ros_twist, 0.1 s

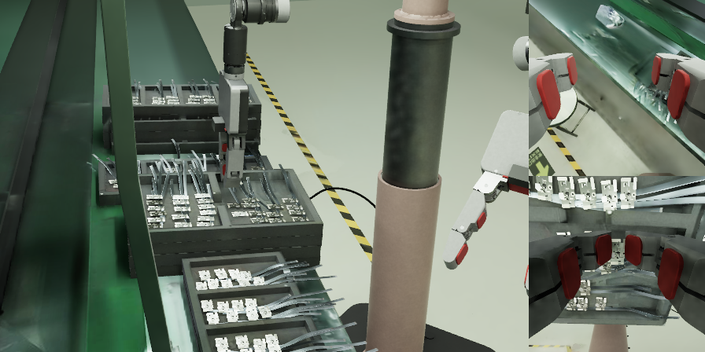R 314 -322 132, 3 -5 -100, -68 -73 1, 16. L 620 403 300, 75 -1 -66, 0 -100 2, 106. Base. Camera 1570 667 890, -74 -52 -42, -58 82 0

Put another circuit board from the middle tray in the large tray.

right_twist: {linear: {x: 0.004, y: 0.007, z: -0.046}, angular: {x: 0.00, y: 0.00, z: 0.00}}
right_gripper: {position: 0.016}
left_twist: {linear: {x: 0.000, y: 0.000, z: 0.000}, angular: {x: 0.00, y: 0.00, z: 0.00}}
left_gripper: {position: 0.106}
cmd_vel: {linear: {x: 0.000, y: 0.000}, angular: {z: 0.00}}
